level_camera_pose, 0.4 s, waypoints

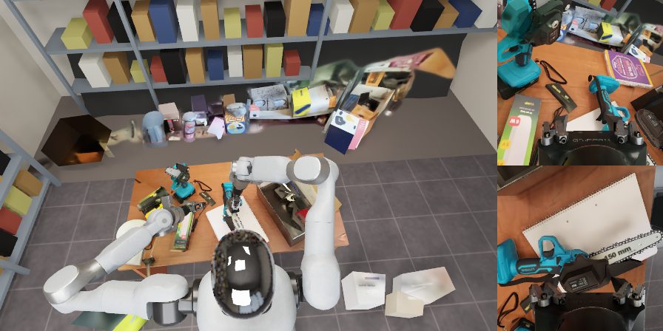R -91 1232 598, -23 97 -12, 3 -12 -99, 84. L -256 1216 598, 35 71 61, 91 -42 -3, 63. Camera 1393, -1 83 56, 100 1 0
R477808400477597488503488401084 L436804400535571561591458497063

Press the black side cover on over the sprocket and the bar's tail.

R474809400479597487511489401060 L436804399535571561591458497064
